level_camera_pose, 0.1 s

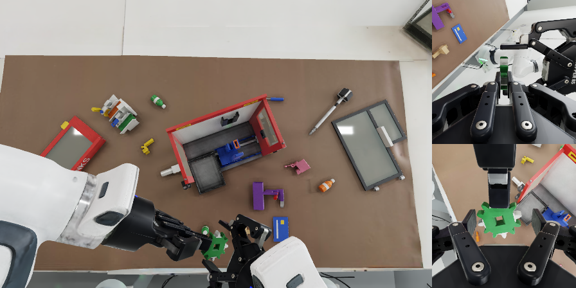R 9 452 -115, -47 86 21, 41 0 91, 71. L -16 437 -110, 76 55 -35, 49 -83 -26, 12. Camera 890, 2 99 14, 100 -2 0
R502613221453586521541500591071 L496609223576555465549417474012

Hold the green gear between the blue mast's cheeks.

R506605219453586521541500591071 L496610223576555464549416475000
